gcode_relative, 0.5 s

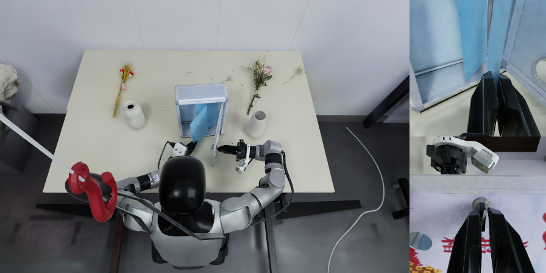R 279 -114 136, 12 99 -2, 1 2 100, 5. L 338 -14 75, 81 -59 -3, -59 -81 5, 2. Camera -137 -42 1019, 47 -1 -88, 0 -100 1

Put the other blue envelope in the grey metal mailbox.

T1 G91 G1 X0.0 Y0.0 Z0.0 A0.0 B0.0 C0.0 S0.0
T2 G91 G1 X51.9 Y-40.0 Z-6.6 A0.2 B0.0 C-0.1 S0.0
